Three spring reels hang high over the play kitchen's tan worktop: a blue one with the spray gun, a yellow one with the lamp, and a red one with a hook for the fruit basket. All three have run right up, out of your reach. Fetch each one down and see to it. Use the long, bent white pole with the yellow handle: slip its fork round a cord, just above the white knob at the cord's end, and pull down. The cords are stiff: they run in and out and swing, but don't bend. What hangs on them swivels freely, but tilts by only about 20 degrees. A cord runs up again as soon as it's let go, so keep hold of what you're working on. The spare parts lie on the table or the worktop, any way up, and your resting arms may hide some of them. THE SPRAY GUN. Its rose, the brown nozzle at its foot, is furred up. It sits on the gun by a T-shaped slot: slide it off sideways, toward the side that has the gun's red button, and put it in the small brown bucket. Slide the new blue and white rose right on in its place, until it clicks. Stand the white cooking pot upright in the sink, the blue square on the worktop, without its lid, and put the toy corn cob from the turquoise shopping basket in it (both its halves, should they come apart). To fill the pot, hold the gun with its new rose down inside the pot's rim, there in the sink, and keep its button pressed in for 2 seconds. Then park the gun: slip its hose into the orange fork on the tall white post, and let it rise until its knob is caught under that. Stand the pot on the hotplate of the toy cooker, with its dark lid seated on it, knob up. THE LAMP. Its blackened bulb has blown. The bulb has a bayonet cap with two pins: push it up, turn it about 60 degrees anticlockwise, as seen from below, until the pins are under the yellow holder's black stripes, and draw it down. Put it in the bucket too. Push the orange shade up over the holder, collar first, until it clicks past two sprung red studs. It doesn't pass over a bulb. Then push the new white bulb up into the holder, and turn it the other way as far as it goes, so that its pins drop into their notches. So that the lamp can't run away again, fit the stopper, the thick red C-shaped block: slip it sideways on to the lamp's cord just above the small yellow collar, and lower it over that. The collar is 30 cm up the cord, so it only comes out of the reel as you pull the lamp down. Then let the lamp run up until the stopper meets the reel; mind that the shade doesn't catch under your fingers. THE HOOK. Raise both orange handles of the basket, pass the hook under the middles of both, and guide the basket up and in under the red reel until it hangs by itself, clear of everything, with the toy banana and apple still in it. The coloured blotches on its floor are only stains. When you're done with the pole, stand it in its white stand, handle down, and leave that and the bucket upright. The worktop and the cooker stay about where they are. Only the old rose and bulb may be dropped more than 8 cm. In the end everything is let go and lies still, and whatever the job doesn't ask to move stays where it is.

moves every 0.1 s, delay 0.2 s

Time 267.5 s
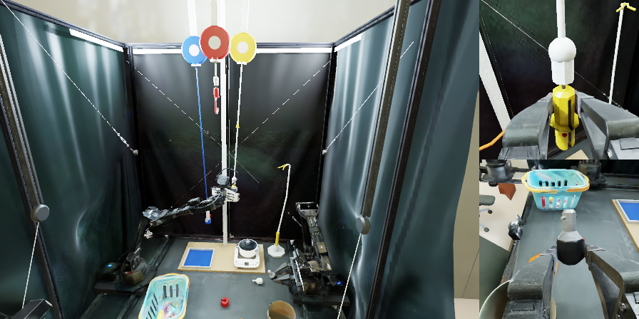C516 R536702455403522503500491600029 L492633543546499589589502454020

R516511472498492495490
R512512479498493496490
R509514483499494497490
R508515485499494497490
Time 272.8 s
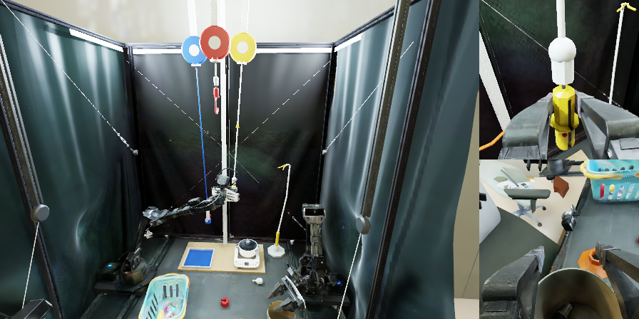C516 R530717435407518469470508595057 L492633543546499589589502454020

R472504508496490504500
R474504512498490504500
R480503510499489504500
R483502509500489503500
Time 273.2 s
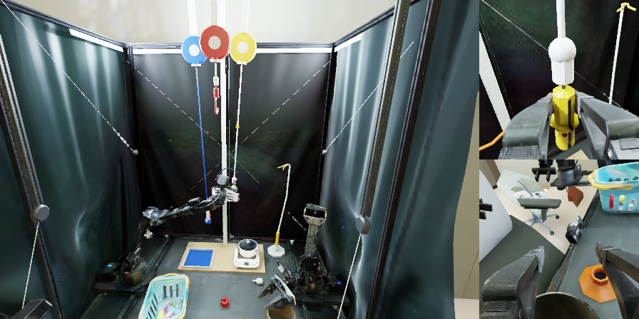C516 R521717438410511459460513591057 L492633543546499589589502454020

R484502508502488503500
R485502506503487504500
R486504505505486504500
R486503502505485505500
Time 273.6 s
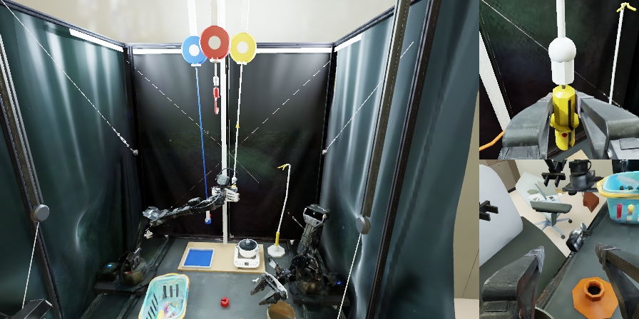C516 R514717441415507447448512585057 L492633543546499589589502454020

R485505501506483505500
R485509502507481504500
R486515505508480503500
R487519508508479502500
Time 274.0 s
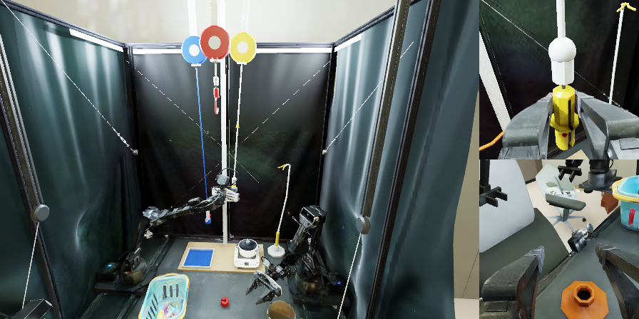C516 R510720443427508432432505574057 L492633543546499589589502454020

R491525511507478502500
R493528515507478501500
R497531518506480500500
R499529519504482500500
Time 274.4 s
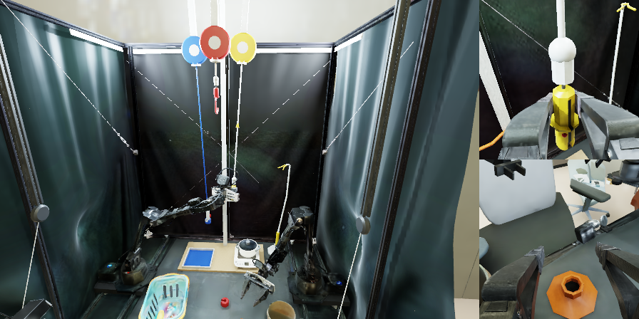C516 R508728446447515417416498554057 L492633543546499589589502454020

R501524516503486500500
R501518514502489500500
R501515511501491501500
R500512510501493501500
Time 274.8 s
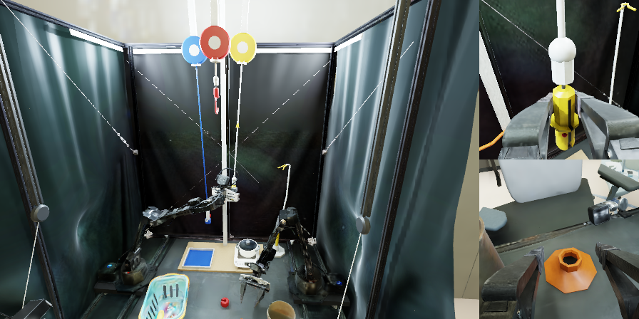C516 R509739451466520408406498535057 L492633543546499589589502454020

R499509509501495501500
R498507508501496501500
R498506507500497501500
R498506507500498501500
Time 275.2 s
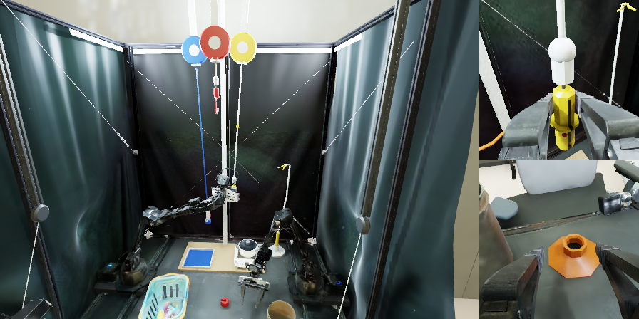C516 R511743454475521406403499526057 L492633543546499589589502454020

R498505507500498502500
R498505507500498502500
R497503506
R496500504
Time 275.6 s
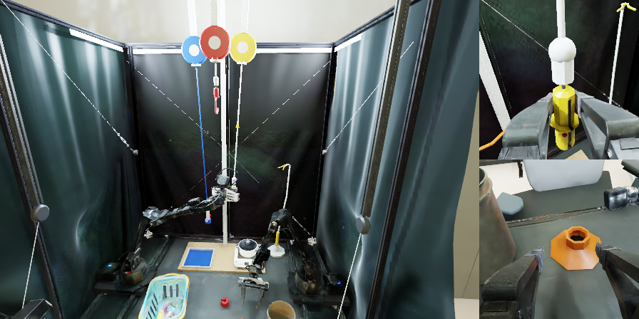C516 R512746456479522405402499521057 L492633543546499589589502454020

R495498502
R495498502
R496498502
R496498502
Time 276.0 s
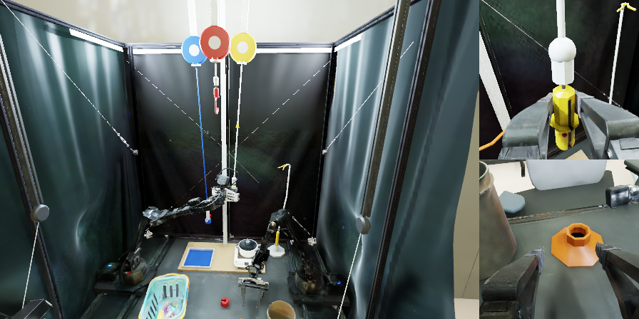C516 R512747456480521404402499520057 L492633543546499589589502454020

R496498502
R497498502
R498499501
hold
hold
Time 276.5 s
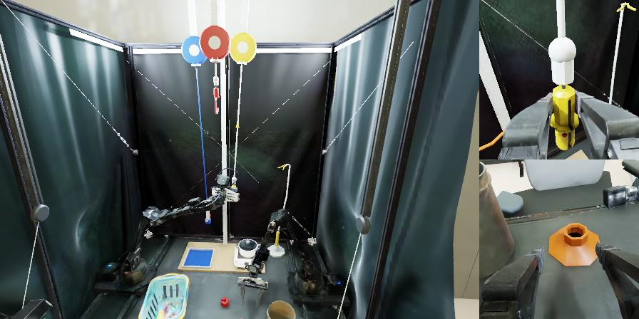C516 R511747457479521405402498521057 L492633543546499589589502454020

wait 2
R492503487
R485506477499501499500
R487508474
R492512476
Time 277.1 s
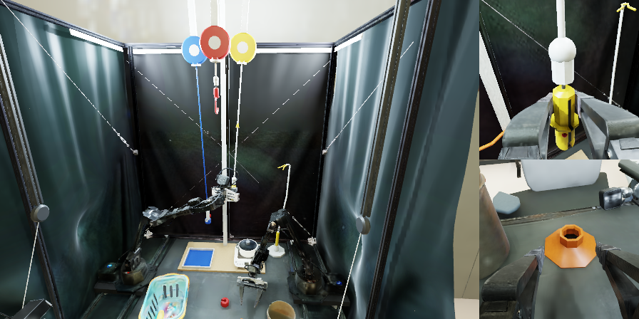C516 R509747456478521405403497522057 L492633543546499589589502454020

R495515480
R497515482
R498514485
R499512488
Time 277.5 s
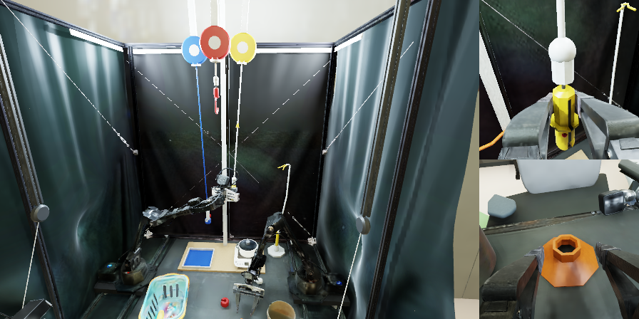C516 R505750448477520405403498523057 L492633543546499589589502454020

R500510490
R500509491
R501509491
R501509491
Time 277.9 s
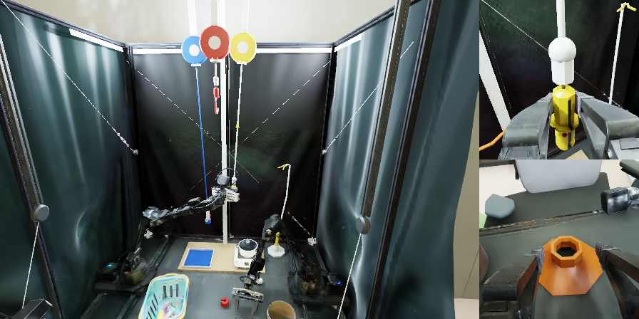C516 R504753445477520405403498523057 L492633543546499589589502454020

R502509491
R502507493
R502505495
R501504497
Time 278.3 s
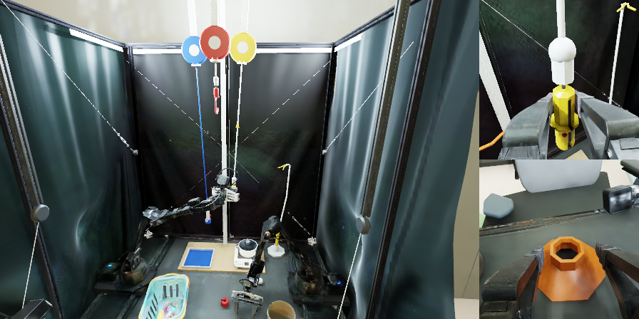C516 R504755442477520405403498523057 L492633543546499589589502454020

R502504498500500499460
R503503497500500499460
R502503498501500499460
R503502498501499499463
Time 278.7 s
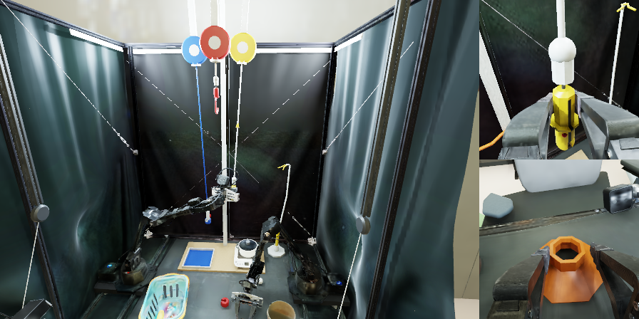C516 R503755442477520405403498523041 L492633543546499589589502454020

R502502499501499499463
R502501499500500500462
R502501499
R502501499
R502501500
R502501500
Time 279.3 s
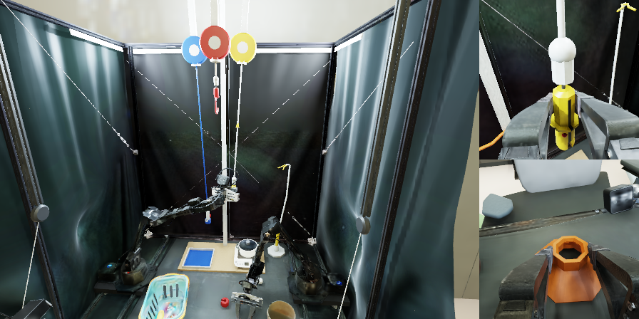C516 R503755441477520405403498523038 L492633543546499589589502454020

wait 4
R501492500 L500514494
R501484500 L500528488
R501477500 L501537482
R498471501 L502540478501502502490
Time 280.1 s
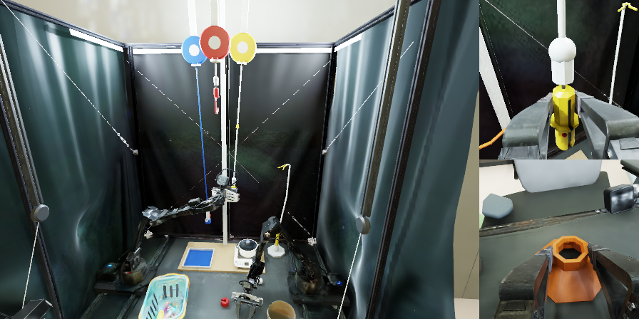C516 R504755441477520405403498523038 L491635543545498589589501455020

R497469501 L502540475501503502490
R497469501 L501540477501503502490
R495466510499504501490 L501541477
R495463519499509501490 L501541477
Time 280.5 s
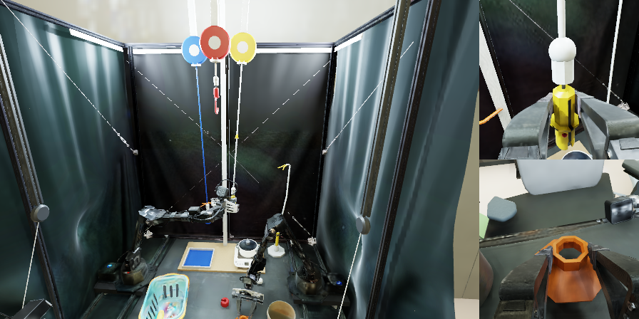C516 R504748441478521405403499522038 L491648538546498589589501454020

R493462527500512501490 L501540477
R490470536500514501490 L501541476
R489479542499514501490 L502543477500502502490
R489485546499514501490 L503546476501503502490
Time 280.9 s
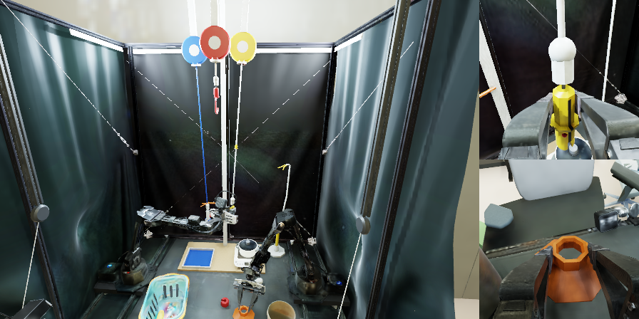C516 R504738446471522407404498530038 L490660533546498589589501454020

R492488532499509500490 L503534482501502502490
R491490532499509501490 L503534481501502503490
R492493536499510501490 L502538481501502503490
R490493545499513501490 L503545478501502503490
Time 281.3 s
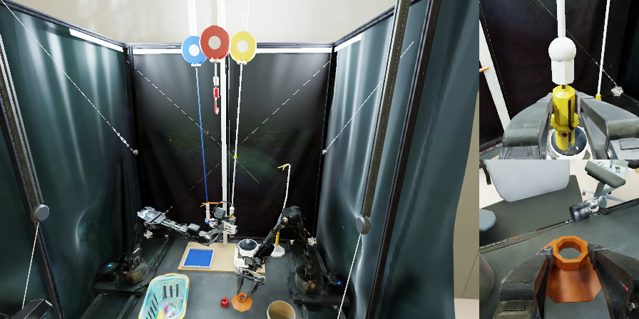C516 R502734458459522411409498541038 L490671528547498588588500453020

R491493534499510501490 L502535481501502503490
R492494533499509501490 L502534480501502503490
R491496536499510501490 L501538480
R489496545499512501490 L501544477501502502490
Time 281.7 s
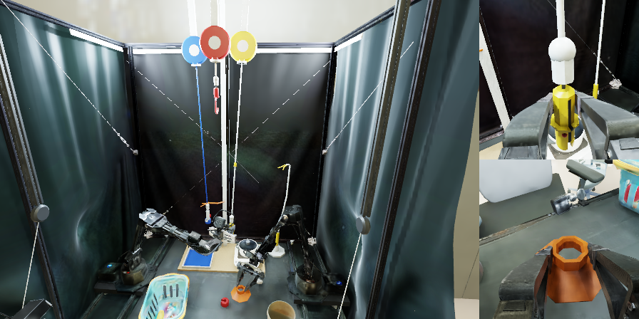C516 R501734470450523416414498551038 L490681524548498588588500452020

R491496535499510501490 L501534481501502502490
R490497534499509501490 L501534482501502503490
R487497538499510502490 L500537480501502502490
R485497547499513502490 L500544477500502502490
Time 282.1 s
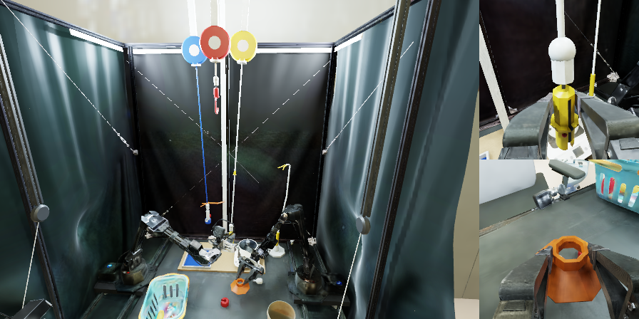C516 R499734481442523422420498560038 L490691520548497588588499452020

R488496536499510501490 L500533481501502503490
R487495535499510501490 L500520487501502503490
R485494537499510501490 L499511492
R483494543500512501490 L499509493
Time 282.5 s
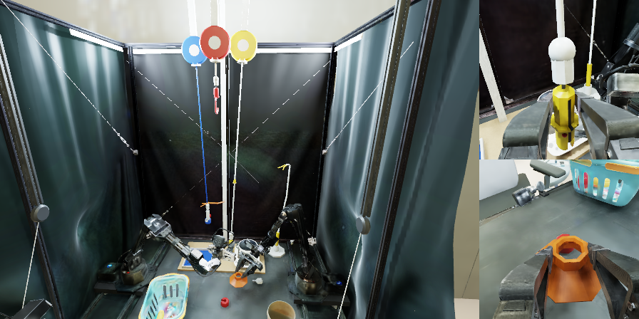C516 R497735492434523429426498568038 L490700515549497587587499451020

R485494537500510501490 L499509493
R484489527499509501490 L499509494
R484485520499508501490 L500505494
R484484517500508502490 L500504496
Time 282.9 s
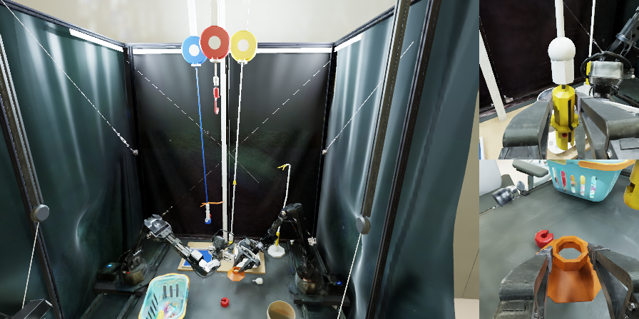C516 R493734502427523435433498574038 L490702515549497587587500451020

R485482515501507503490 L499502498
R486482513500506503490 L499502499
R488484510500505502490
R488484509500504502490
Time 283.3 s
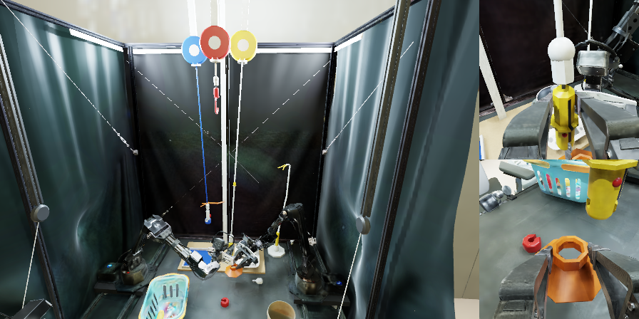C516 R490732506423523441439499579038 L489703514550497587587501450020

R489484509500504503490
R489484509501504503490
R491485508500504503490
R492487507500503502490
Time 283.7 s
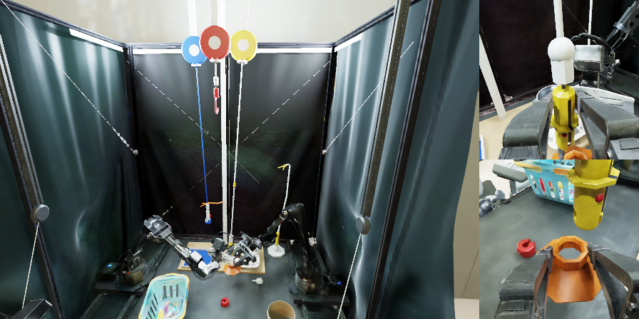C516 R488730507421524443442499581038 L489703513550498587587501450020

R493488507500502502490
R494488507500501503490
R495489506500501503490
R496490505
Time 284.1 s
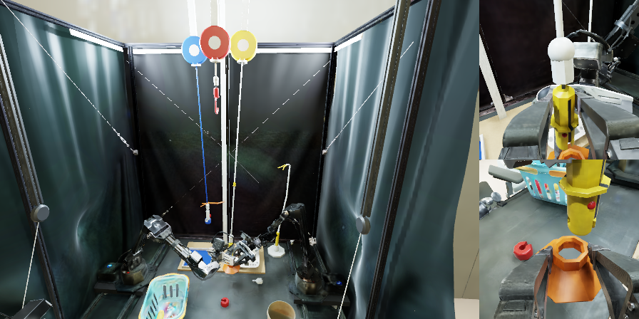C516 R487730508420524445443499582038 L489703513550498587587501450020

R496490505
R496491505
R498494503
R499497503
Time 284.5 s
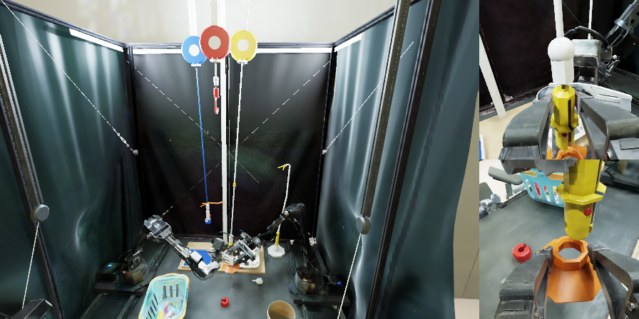C516 R486728508420523445443498582038 L489703514550498587587501450020

R500498502
R500499502
R499499502
hold
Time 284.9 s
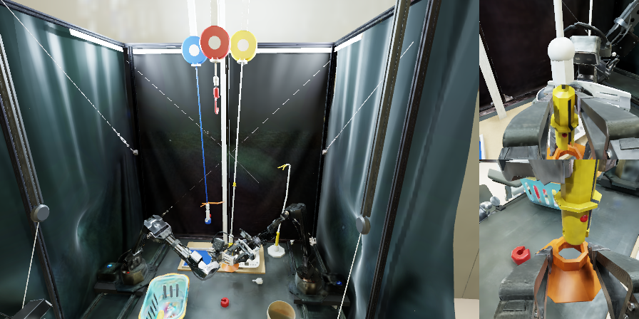C516 R485727508419522445443498582038 L489703514550498587587501450020

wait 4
R501498501501501500490
R501495501501503500490
R501494502501503500490
R503495501500503500490
R503496500500503500490
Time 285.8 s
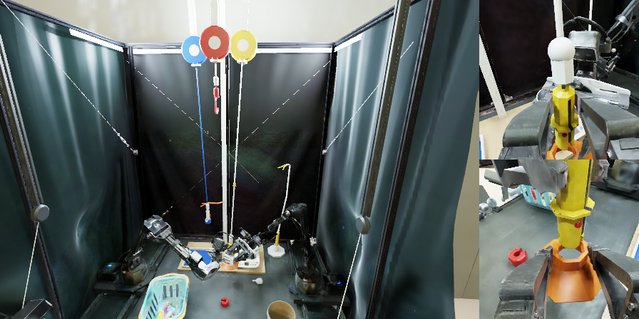C516 R485725510418522447445496583038 L489703514550498587587501450020

R503497500500503500490
R503496500
R503496499
R502496499
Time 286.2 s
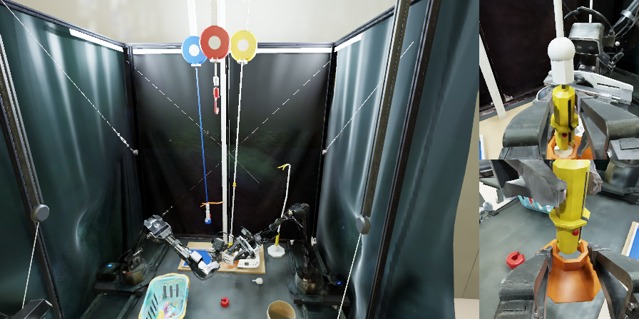C516 R485722510416521450448495585038 L489703514550498587587501450020

R502496499
R502496498
R502495499
R501494499
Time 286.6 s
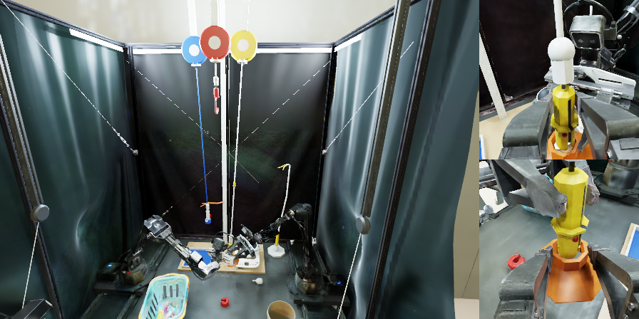C516 R485720510416521450448495586038 L489703514550497587587501450020

R501494500
R500495500
R500494500
R500493501
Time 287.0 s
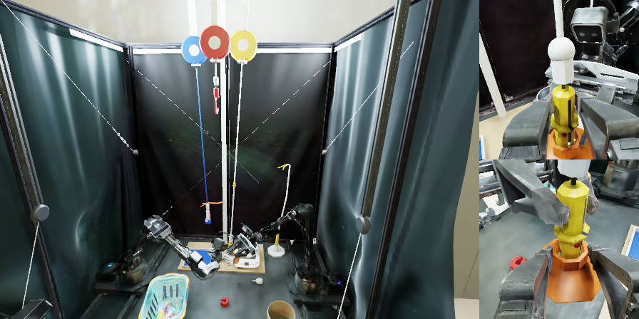C516 R486718510416521450448496586038 L489703514550497587587501450020

R500493500
R500494500
R500493501
R499494501
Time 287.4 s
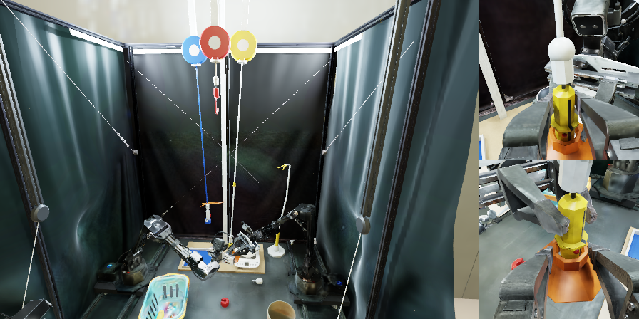C516 R486715510416521450448496586038 L489703514550497587587501450020

R500494500
R500493500
R499492501
R499491500
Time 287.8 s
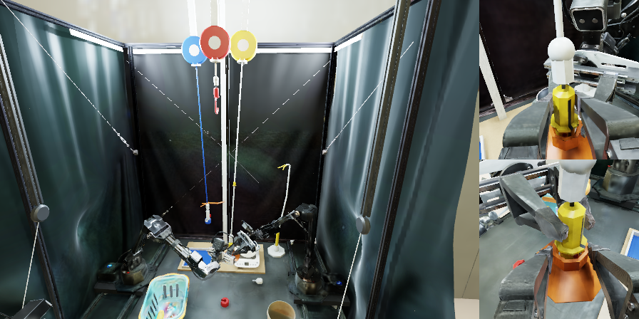C516 R486713510416522450448496586038 L489703513550497586587501450020

R499491500
R499492500
R499493500
R499494500
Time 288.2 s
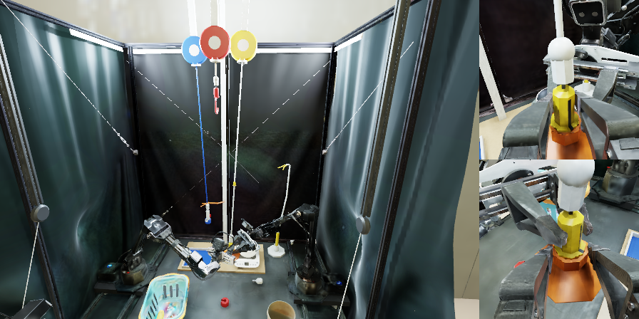C516 R486711510416522450448497586038 L489702513550497586586501450020

R499495500 L500502500
R498495500 L500502501
R499495500 L499503501
R499495500 L499503501
R498496501 L500504500
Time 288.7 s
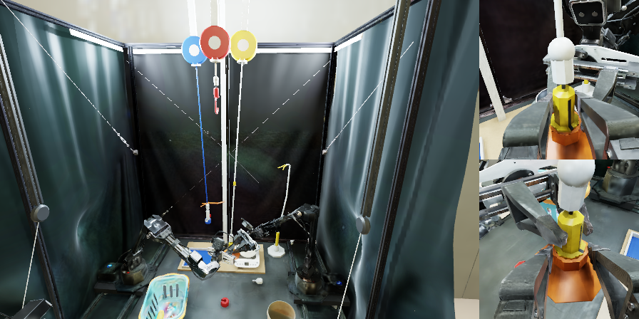C516 R486710510416522450448496586038 L490702513550496586586501450020

R499497500 L500504500
R499498500 L500505500
L500505500
R499498500500500500520 L500505500
R499499500500500500520 L500506500
R499499500500500500518 L501506500
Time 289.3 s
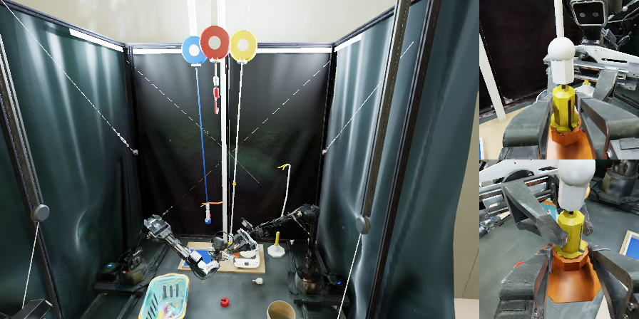C516 R486710510416522450448496586038 L489701513550496586587501450020

R501506499 L501504500
R501506499 L501504501
R501506499 L501504500
R501505499 L501502500
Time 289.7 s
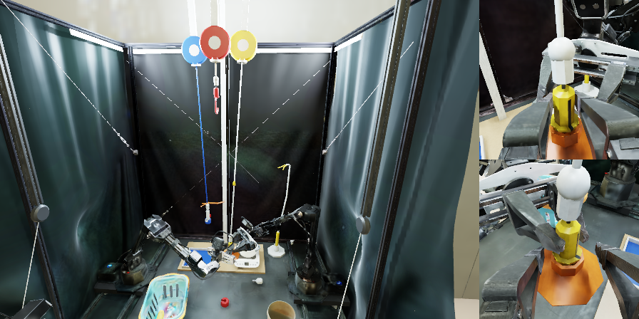C516 R486708510416521451449495586057 L489702513550497587587500450020

R501504499 L501502500
R501504499
R501504499
R501503499
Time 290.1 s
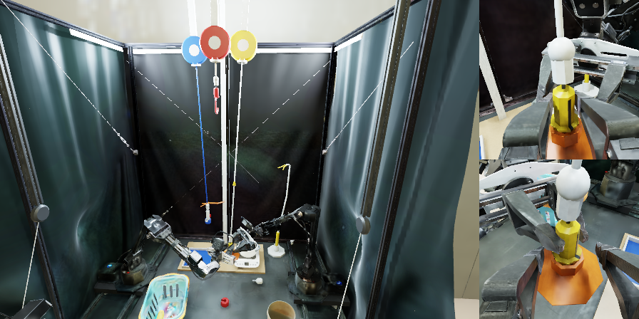C516 R486708510416522451449495586057 L489702513550497586587501450020

R500502500
R500501500
hold
hold
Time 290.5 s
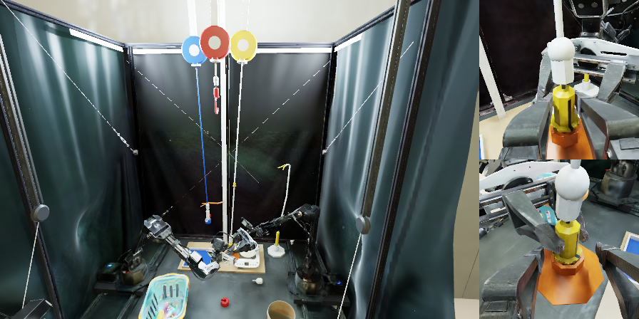C516 R486709510416522451449496586057 L489703513550497586586501450020

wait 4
R512497508
R525494516
R522494516
R524492518
R528492517
R523501514499509501492
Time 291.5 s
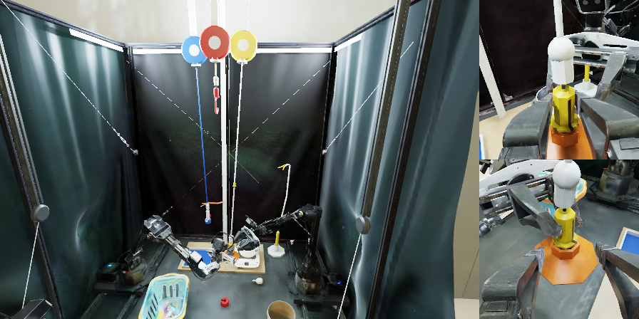C516 R492708514416522450449497586057 L489703513550498586587501450020

R514511506497517502492
R506518498499521501495
R504521496500523499500
R504523495503522495500
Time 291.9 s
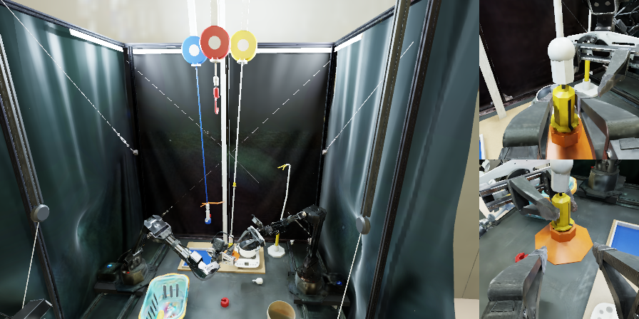C516 R499709517410519461460498591050 L489703513550498586587501450020

R505524495504522492500
R506523496505521489500
R508522496505519488500
R510521497504518485500
